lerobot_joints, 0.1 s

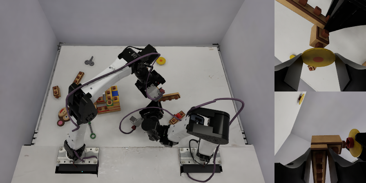R joints 72 99 23 51 66 -92, 249 -90 138, 98 8 -18, 12 49 86, 31. L joints -47 117 119 -73 26 102, 291 -59 211, -12 -50 -86, -54 76 -37, 63. Camera -167 21 965, 49 -1 -87, 0 -100 1
{"right_j1.pos": 71.6, "right_j2.pos": 99.2, "right_j3.pos": 23.0, "right_j4.pos": 51.5, "right_j5.pos": 66.2, "right_j6.pos": -91.9, "right_grip.pos": 34, "left_j1.pos": -46.5, "left_j2.pos": 116.6, "left_j3.pos": 118.9, "left_j4.pos": -72.9, "left_j5.pos": 26.4, "left_j6.pos": 102.1, "left_grip.pos": 69}

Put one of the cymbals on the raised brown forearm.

{"right_j1.pos": 71.6, "right_j2.pos": 99.2, "right_j3.pos": 23.0, "right_j4.pos": 51.5, "right_j5.pos": 66.2, "right_j6.pos": -91.9, "right_grip.pos": 0, "left_j1.pos": -46.5, "left_j2.pos": 116.3, "left_j3.pos": 118.5, "left_j4.pos": -72.6, "left_j5.pos": 26.6, "left_j6.pos": 101.8, "left_grip.pos": 24}
